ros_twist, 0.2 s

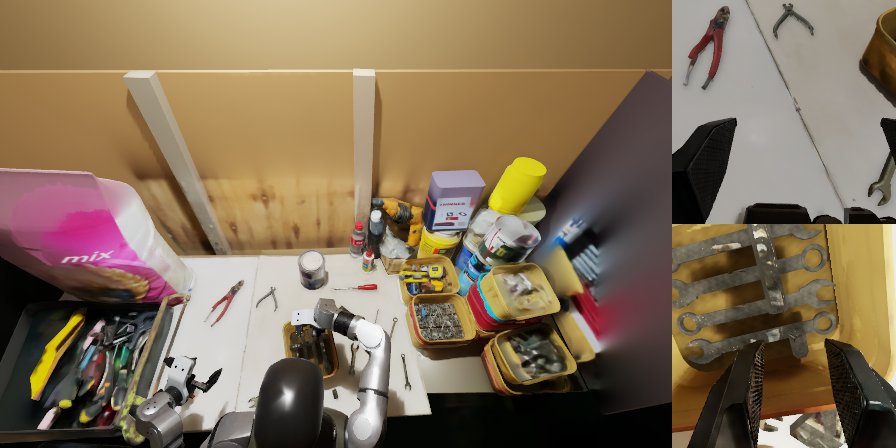R 298 -1 104, 0 21 -98, 100 5 0, 32. L 160 291 187, 76 -27 -59, -31 -95 4, 82. Camera -50 -61 1051, 66 0 -75, 3 -100 2

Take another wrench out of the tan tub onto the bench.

right_twist: {linear: {x: -0.038, y: 0.070, z: -0.019}, angular: {x: -0.04, y: 0.02, z: 0.33}}
right_gripper: {position: 0.032}
left_twist: {linear: {x: 0.000, y: 0.000, z: 0.000}, angular: {x: 0.00, y: 0.00, z: 0.00}}
left_gripper: {position: 0.082}
